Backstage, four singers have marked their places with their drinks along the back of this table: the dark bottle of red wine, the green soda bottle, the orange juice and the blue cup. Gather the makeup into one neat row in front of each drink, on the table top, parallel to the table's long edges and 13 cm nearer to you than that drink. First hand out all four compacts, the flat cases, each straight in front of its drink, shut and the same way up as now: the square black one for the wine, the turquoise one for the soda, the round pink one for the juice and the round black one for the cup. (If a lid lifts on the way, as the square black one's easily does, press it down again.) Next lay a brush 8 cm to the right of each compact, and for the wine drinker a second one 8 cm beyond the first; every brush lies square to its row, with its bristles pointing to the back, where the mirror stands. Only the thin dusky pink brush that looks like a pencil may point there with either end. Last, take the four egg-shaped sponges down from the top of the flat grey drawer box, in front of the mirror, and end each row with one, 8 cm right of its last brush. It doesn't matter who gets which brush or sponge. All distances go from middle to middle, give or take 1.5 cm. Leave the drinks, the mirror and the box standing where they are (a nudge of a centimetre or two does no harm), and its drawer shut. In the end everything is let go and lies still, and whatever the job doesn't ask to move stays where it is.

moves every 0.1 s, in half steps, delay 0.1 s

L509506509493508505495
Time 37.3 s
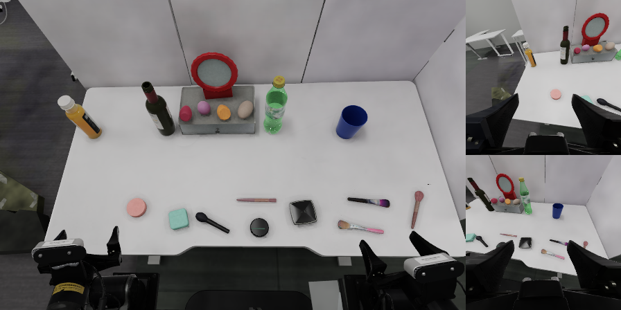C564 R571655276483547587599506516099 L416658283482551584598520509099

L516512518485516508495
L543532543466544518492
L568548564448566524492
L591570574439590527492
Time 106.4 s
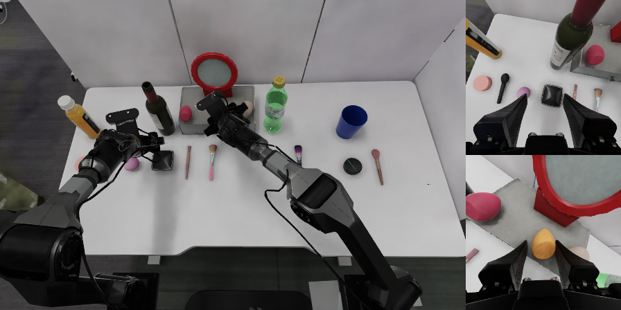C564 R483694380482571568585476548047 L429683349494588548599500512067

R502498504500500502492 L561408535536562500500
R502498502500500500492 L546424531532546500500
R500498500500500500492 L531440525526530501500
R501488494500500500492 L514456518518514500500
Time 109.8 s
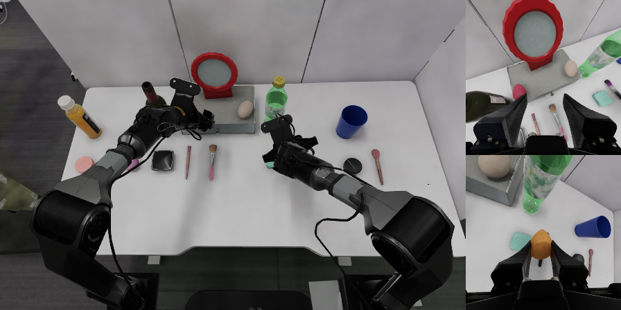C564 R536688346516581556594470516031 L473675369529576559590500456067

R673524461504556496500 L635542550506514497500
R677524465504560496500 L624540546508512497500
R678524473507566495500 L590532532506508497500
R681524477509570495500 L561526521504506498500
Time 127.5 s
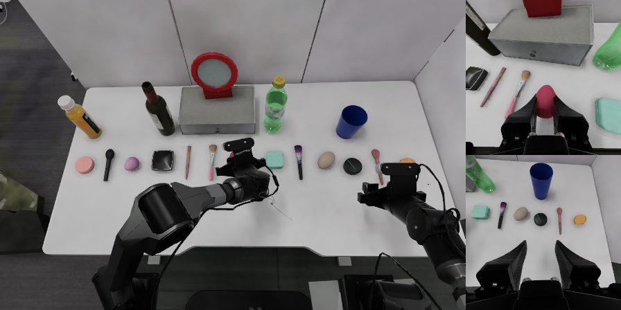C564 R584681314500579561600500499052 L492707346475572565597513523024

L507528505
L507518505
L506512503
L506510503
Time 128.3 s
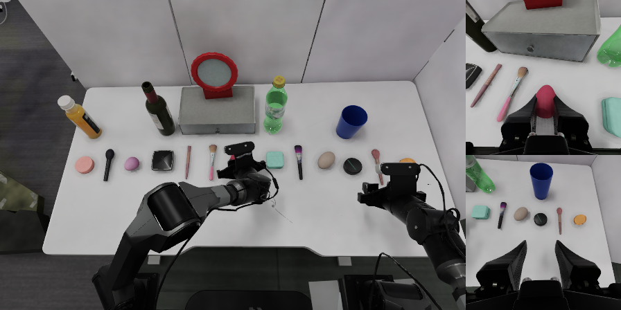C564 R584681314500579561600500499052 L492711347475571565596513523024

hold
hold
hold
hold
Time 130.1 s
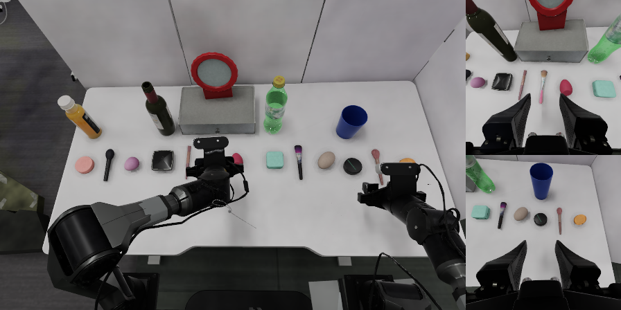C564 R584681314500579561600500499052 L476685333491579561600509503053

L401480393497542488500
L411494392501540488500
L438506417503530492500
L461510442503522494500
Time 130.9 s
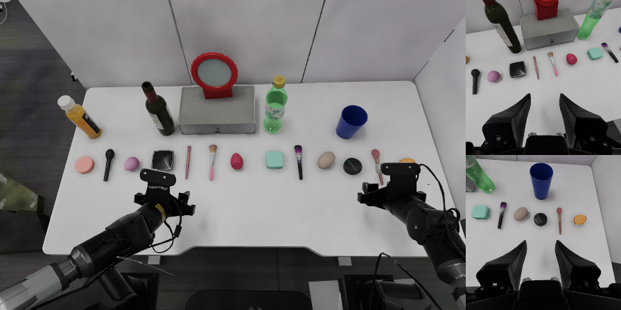C564 R584681314500579561600500499052 L456681312514579560597502474053

L500504496
L500504496
L500504496
hold
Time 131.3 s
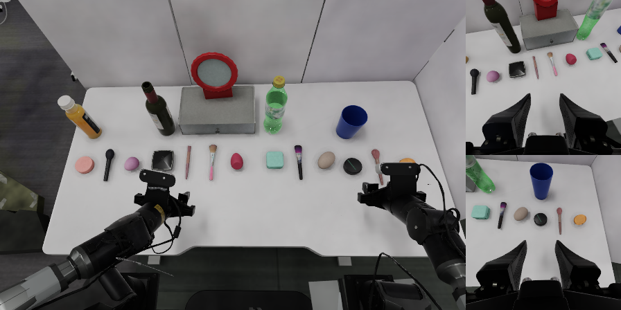C564 R584681314500579561600500499052 L456681311515578560597501474053

hold
hold
hold
hold
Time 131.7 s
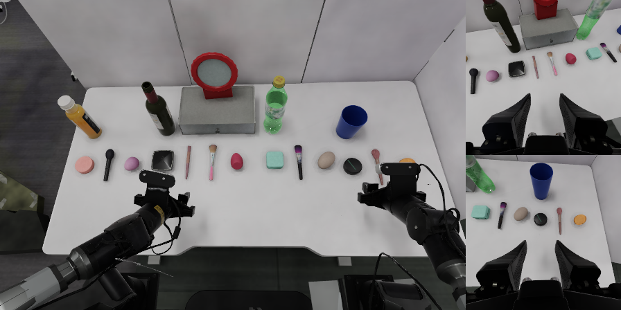C564 R584681314500579561600500499052 L456681311516578560597501474053

hold
hold
hold
hold
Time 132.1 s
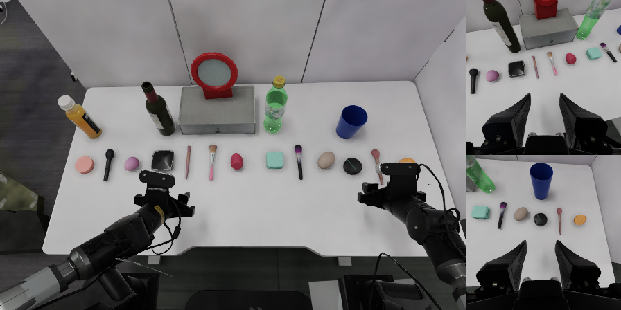C564 R584681314500579561600500499052 L456681311516579560597501474053

hold
hold
hold
hold
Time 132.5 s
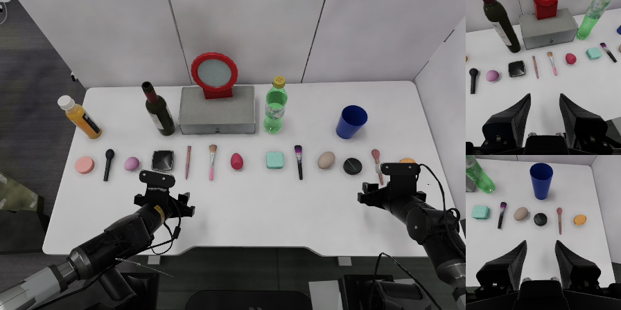C564 R584681314500579561600500499052 L456681311516579560597501474053

hold
hold
hold
hold
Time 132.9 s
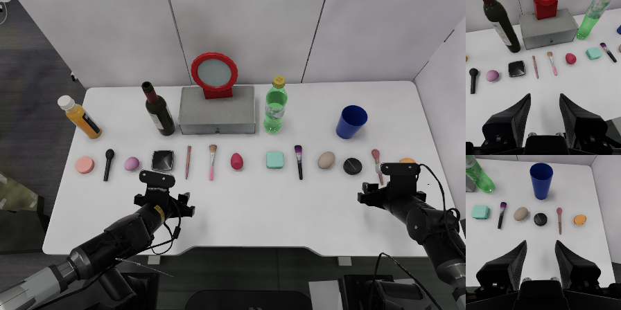C564 R584681314500579561600500499052 L456681311516579560597501474053

done
